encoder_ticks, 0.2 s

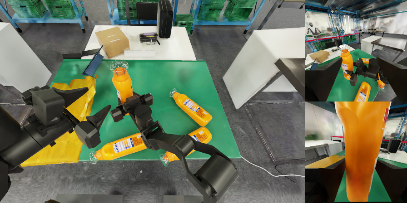R joints 39 115 55 57 7 0, 437 74 261, 85 53 -6, 53 -85 1, 59. L joints -16 48 56 -18 21 5, 275 109 464, 79 -59 -17, -60 -80 -2, 86. Camera 68 -34 762, 57 -2 -82, 1 -100 3
2487,3355,2671,2694,2125,2045,59,1867,2592,2682,1841,2283,2103,86

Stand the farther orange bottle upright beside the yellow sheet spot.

2480,3506,2767,2742,2217,2056,19,1867,2592,2682,1841,2283,2103,86
